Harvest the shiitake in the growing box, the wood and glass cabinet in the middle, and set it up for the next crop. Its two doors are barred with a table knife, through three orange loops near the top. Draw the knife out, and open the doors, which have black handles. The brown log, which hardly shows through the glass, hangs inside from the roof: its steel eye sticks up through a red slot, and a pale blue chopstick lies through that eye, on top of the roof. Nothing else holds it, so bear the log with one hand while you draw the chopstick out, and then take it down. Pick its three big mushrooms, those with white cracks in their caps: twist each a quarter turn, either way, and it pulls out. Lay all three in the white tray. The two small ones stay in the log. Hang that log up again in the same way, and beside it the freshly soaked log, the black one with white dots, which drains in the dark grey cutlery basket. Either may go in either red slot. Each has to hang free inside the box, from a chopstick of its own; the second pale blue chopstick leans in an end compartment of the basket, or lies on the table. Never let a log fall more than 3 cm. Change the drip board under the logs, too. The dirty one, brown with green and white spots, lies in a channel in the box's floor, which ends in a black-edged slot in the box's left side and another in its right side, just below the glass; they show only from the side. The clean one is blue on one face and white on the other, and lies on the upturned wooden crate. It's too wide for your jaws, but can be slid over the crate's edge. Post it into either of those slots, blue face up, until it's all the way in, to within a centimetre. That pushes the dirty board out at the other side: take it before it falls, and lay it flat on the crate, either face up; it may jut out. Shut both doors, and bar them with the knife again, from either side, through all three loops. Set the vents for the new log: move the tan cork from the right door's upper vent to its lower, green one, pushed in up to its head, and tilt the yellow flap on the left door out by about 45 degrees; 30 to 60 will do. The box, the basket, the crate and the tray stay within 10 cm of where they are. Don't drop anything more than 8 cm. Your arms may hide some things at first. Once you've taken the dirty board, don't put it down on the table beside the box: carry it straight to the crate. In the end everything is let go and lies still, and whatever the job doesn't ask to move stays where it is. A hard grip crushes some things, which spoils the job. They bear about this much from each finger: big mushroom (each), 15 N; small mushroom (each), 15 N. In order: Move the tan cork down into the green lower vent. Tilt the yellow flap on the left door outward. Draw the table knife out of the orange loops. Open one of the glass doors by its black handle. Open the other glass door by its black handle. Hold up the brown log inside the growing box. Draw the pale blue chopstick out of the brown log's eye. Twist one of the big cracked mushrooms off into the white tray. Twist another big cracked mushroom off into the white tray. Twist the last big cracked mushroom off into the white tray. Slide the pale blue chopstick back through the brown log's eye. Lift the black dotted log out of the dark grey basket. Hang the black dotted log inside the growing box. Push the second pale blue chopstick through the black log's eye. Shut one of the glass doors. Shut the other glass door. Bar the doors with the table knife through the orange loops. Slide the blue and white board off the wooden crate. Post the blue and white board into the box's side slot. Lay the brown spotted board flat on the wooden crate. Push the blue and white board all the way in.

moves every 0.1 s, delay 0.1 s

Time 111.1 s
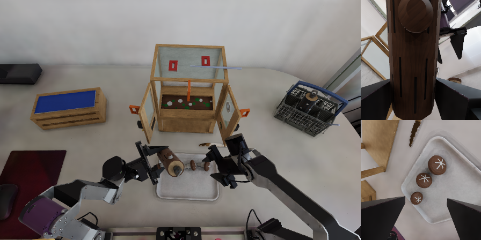C558 R528681308448582523549551429065 L493663317589499546536565433051

R518485488509502504500 L509499501496497496490
R518482493509502504500 L510498503496497496490
R523477494511502506500 L512497508494495494490
R527473496513504506500 L515497510494494493490
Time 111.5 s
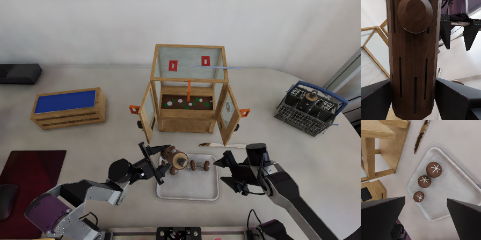C558 R537675304444576534544562435065 L496664320585499553545555430051

R525471500513505506500 L516498511494494493490
R523468505513504506500 L518497511495495493490
R523467507514504505500 L518496512495494492490
R515477505509503503500 L513496507498497495490
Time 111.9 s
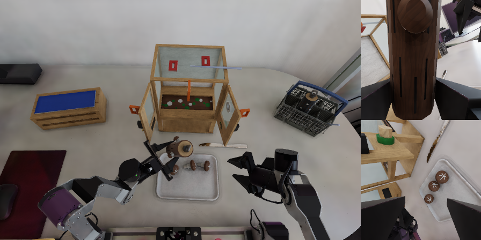C558 R547665305440564548535575443065 L500666325578499562556543430051

R513477507508503503500 L513496508498498495490
R515471511510502505500 L515496513496495493490
R519466515512504505500 L517496515495494492490
R513478510508503503500 L514496508498497494490
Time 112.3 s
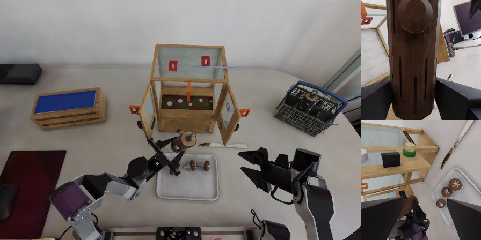C558 R553655308439554558528583452065 L504666330573498568565533431051

R511478511508502502500 L514496509498497494490
R512472516510502504500 L515496513496495492490
R515467521512503504500 L518496515495494492490
R510478513508502502500 L514496509498497495490
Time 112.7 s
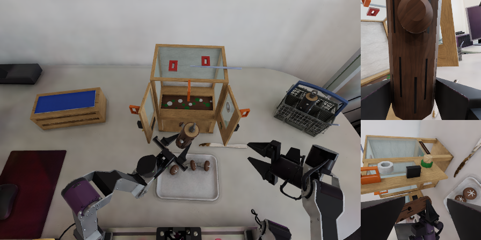C558 R558646314439544565522589461065 L508667335567498574572523435051

R507481516507502502500 L515495509498497494490
R506476523509502504500 L515495513496494492490
R506473528511501504500 L518495515495494492490
R504482518507500502500 L515495508498497494490
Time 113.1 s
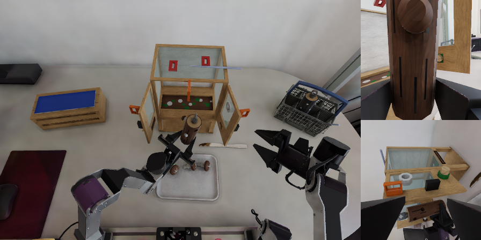C558 R562638322440534573516594470065 L513668340561500579579512440051

R500486520506500501500 L514494514499497494490
R497483527507501503500 L515494523497496493490
R497481533508501502500 L516494530497495493490
R498488521505500501500 L512493521499497495490
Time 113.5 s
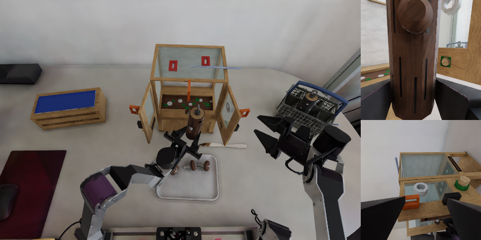C558 R562631332440525576511597478065 L518669347556501583582503444051

R496490522505500501500 L507493525501498497490
R495487529506501502500 L506492532502499498490
R493486535507501502500 L505492539502499497490
R495491523504500502500 L504492527502499497490
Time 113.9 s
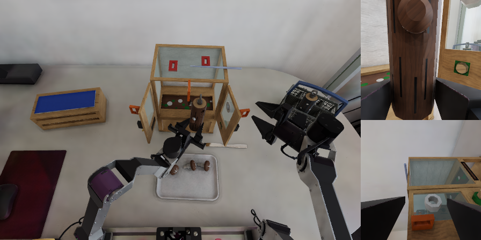C558 R561627343441517579509598485065 L520669357554502584584500446051

R495491523504500502500 L504492526
R495487529506501502500 L506492531
R493485535507501502500 L506491538502500498490
R494491523504500501500 L502491528502499498490
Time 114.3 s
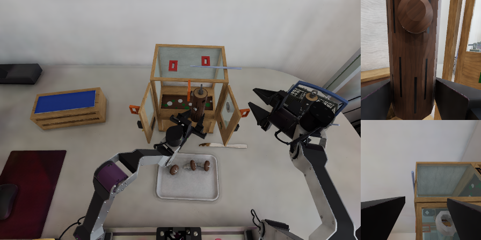C558 R559623354442510581505599491065 L522669369554502584584500446051

R494491523504500501500 L504490523503499498490
R494487530505501502500 L507490523503500498490
R493485533506501502500 L508491524503501498490
R494491523504500501500 L504491520503500498490
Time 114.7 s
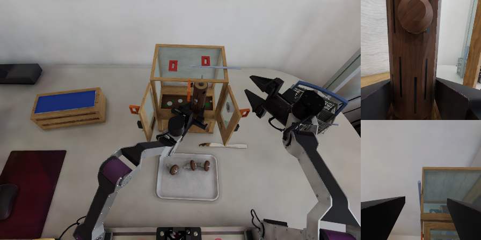C558 R557620364443504582503600496065 L523669378554502584584499446051

R493493518503500501500 L503491518503500498490
R492493517 L506490516503500498490
R490494515 L506490516503500498490
R493495510 L504492511
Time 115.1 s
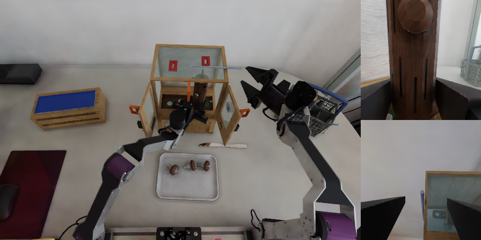C558 R555619372444502583501600499065 L524669385554502584584499446051

R494495508 L503491510
R495495507 L503491509
R494496506 L503491509
R494496506 L503491508
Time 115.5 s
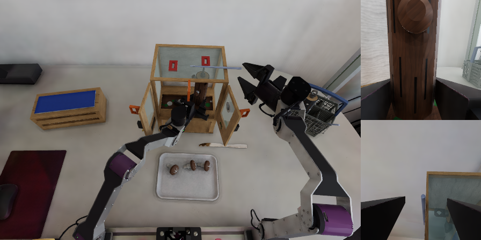C558 R553618376444501583501600499065 L525669388554502584584499446051

R494497506 L504491508
R494497505 L504491508
R496496504 L503491507
R497496502 L501491504
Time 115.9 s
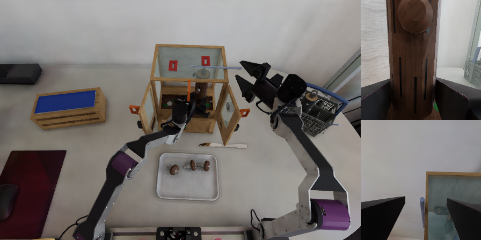C558 R551618378444501583501600499065 L526669391554501584584499446051

R498496500 L501491502
R499496499 L501490501
R499496499 L501491500
R499496499 L501491500
R499496499 L501491500
R499496499 L501491500
R499497499 L501491500
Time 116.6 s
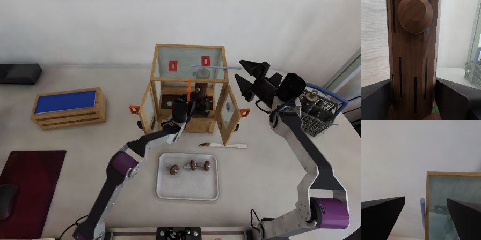C558 R551618379444501583501600499065 L526669392554501584584499446051

R499498499 L501491500
L501491500
L501492500
L501494500
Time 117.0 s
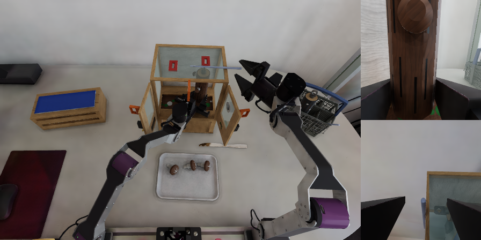C558 R550618379444501583501600499065 L526668392554500584584499446051

L500496500
L500496500
L500496500
L500497500
L500497500
L500497500
L500497500
L500497500
L500497500
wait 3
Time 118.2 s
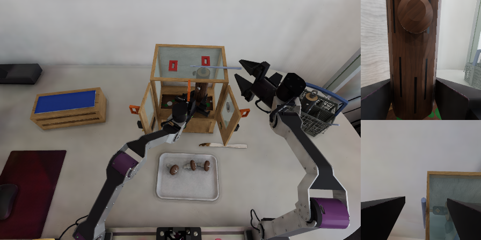C558 R550618379444501583501600500065 L526667392554499584584499446051

hold
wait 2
L501500501
L502500501499499501490
L502502501
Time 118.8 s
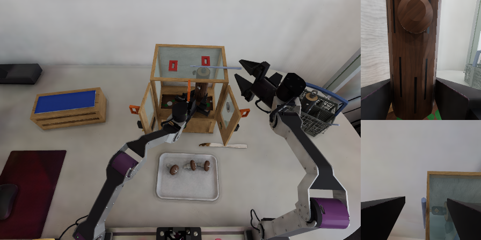C558 R550618379444501583501600500065 L527666392554499584584499446051

L502504500
L501500499
L501498499
L501495499
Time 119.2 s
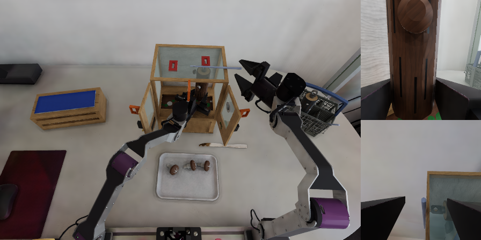C558 R550618379444501583501600500065 L527665392553499585585499447051

L501494499
L501494500
L501494500
L501493499
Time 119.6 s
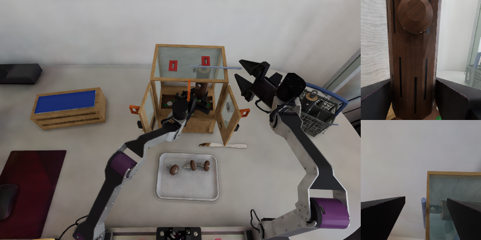C558 R550618379444501583501600500065 L527663392553500585585499447051

L501491499
L501488500
L501485500
L501482500
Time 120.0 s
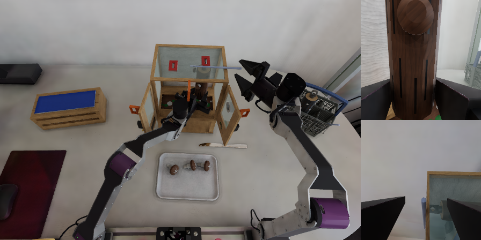C558 R550618379444501583501600500065 L526664392553503585585499447051

L501480499
L501481499503500498490
L500485500503500498490
L500492500
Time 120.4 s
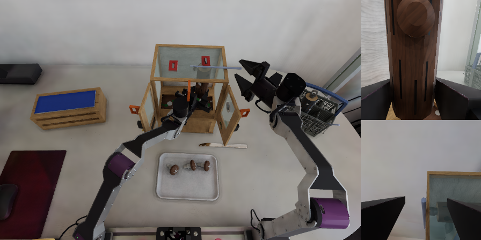C558 R550618379444501583501600500065 L527660392554501584584500446051

L501497500
L501497500
L501497500
L500498499
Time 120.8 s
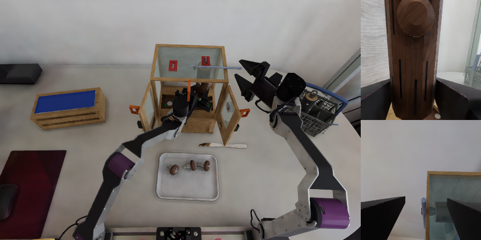C558 R550618379444501583501600500065 L527659392554500584584500446051

L500498499
hold
hold
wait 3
R499499500501500500460
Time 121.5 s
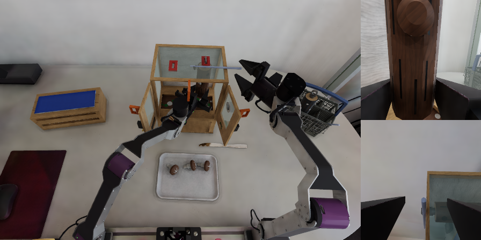C558 R550618379444501583501600500065 L527659392554500584584500446051

R497498499501500500460
R497498499501500500460
R498498499500500500468
R500499500500500500481
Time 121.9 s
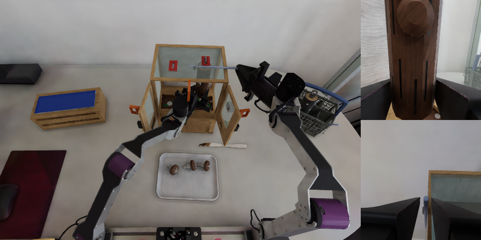C558 R550617378444500583501600501012 L527659392554500584584500446051

R500500500500500500494
R500501500500500500495
R500500500500500500495
R509498500
R517495499
R528496499
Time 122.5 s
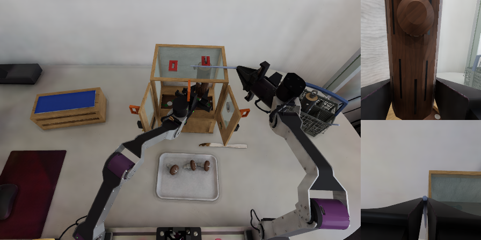C558 R551617378444500583501600500006 L527658392553500585585500447051

R533497499
R536499499
R533499500
R522501501
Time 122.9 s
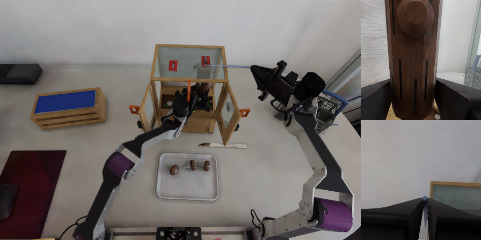C558 R563615377444500583501600501006 L527658392553500585585500447051

R514502508
R509503513500498501495
R508504514
R507504509
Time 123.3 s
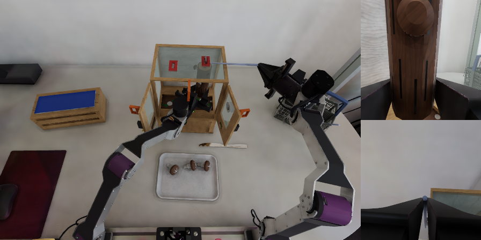C558 R568615380443499582501600501006 L527658392553500585585500447051

R503502508
R501501508500498500495
R501501509
R501503509
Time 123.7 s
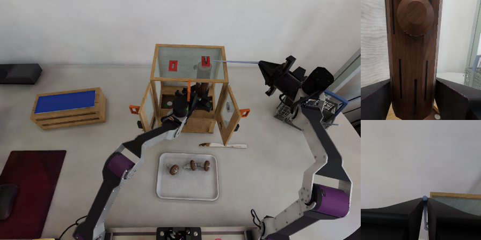C558 R569615384443499582501600502006 L527658392553500585585500447051

R501503508
R500503508
R500503507499499500495
R501502504
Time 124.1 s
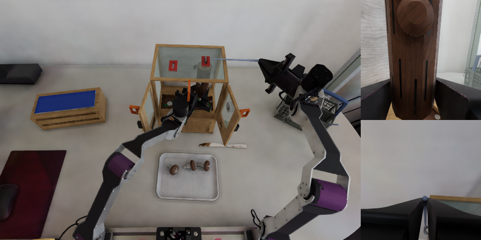C558 R570615386442499582501600502006 L527658392553500585585500447051

R500502501
hold
hold
R497502500500498500495 L500498500
R494503500 L501496500
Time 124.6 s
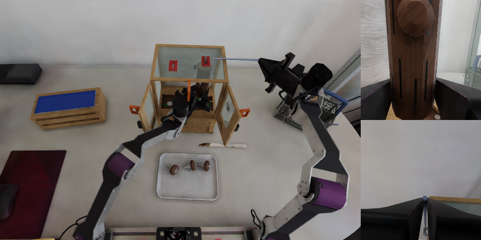C558 R570616387442499582501600501006 L527658392553500585585500447051

R494504500 L500495500
R493504500499499501495 L500497500
R494504500
R494503500
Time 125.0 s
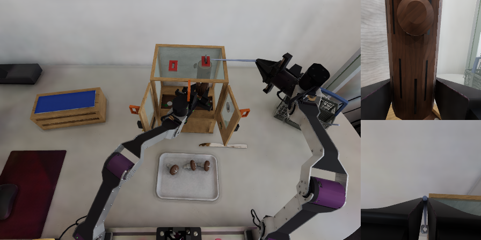C558 R568616387440500580500600501006 L527656392554499584584500446051

R494502500 L500502501
R493502500 L500502501
R492501500 L500502500
R492500500 L500502500
